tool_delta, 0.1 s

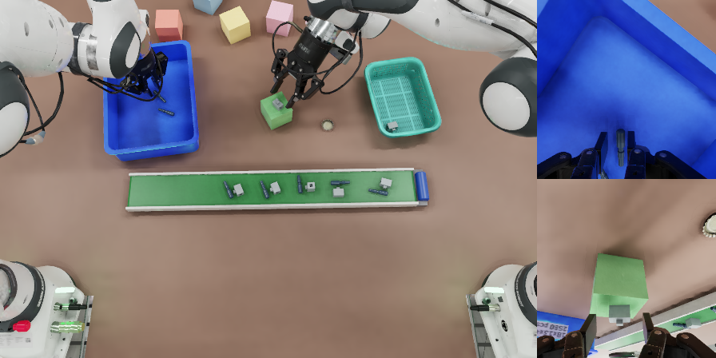R 18 949 556, -50 72 -48, 68 -2 -73, 49. L -320 1003 616, 0 100 0, 71 0 70, 22. Camera 1038, -2 94 34, 100 2 0

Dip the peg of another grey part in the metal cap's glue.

R502498511501497497499 L500500500500500500501
